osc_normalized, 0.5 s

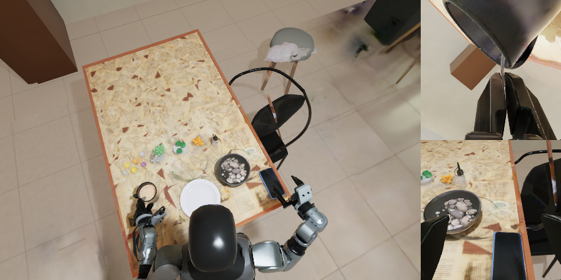R 243 -268 199, 86 42 -29, 42 -91 -7, 82. L 212 304 106, 81 39 -44, -58 46 -67, 3. Camera 17 18 1082, 43 -1 -90, -3 -100 0

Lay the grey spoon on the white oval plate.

[0.000, 0.000, 0.000, 0.000, 0.000, 0.000, -1.00, 0.039, 0.008, 0.057, 0.078, 0.136, -0.130, 1.00]
